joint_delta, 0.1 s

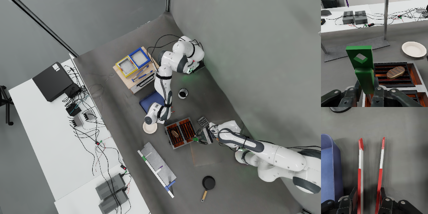R joints 14 41 18 -99 -2 113 -139, 448 -204 21, -44 -4 -90, 10 99 -9, 39. L joints -41 -12 -18 -149 84 143 -120, 347 131 233, 79 -11 -60, -15 -99 -2, 20. Camera 563 -58 1479, -8 -15 -99, -86 50 0

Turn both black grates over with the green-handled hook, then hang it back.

R485428520487513450514499 L500500500500500500500480
